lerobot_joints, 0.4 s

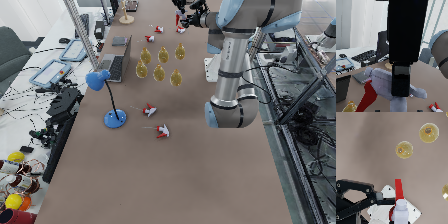R joints 42 -19 110 -147 140 19, 327 9 458, -34 17 -92, 53 -78 -34, 17. L joints -6 -111 -134 -134 -60 -29, 308 21 418, 57 -73 -37, -73 -66 19, 52. Camera 368 1117 1009, 3 -58 -82, -100 -3 -1
{"right_j1.pos": 42.4, "right_j2.pos": -19.4, "right_j3.pos": 109.8, "right_j4.pos": -147.3, "right_j5.pos": 139.7, "right_j6.pos": 19.0, "right_grip.pos": 20, "left_j1.pos": -6.5, "left_j2.pos": -111.1, "left_j3.pos": -133.8, "left_j4.pos": -133.5, "left_j5.pos": -60.5, "left_j6.pos": -28.9, "left_grip.pos": 59}

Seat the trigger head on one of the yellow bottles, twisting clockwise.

{"right_j1.pos": 46.4, "right_j2.pos": -14.9, "right_j3.pos": 108.3, "right_j4.pos": -154.1, "right_j5.pos": 141.8, "right_j6.pos": 13.6, "right_grip.pos": 0, "left_j1.pos": 2.2, "left_j2.pos": -103.4, "left_j3.pos": -145.8, "left_j4.pos": -131.4, "left_j5.pos": -52.3, "left_j6.pos": -25.3, "left_grip.pos": 99}
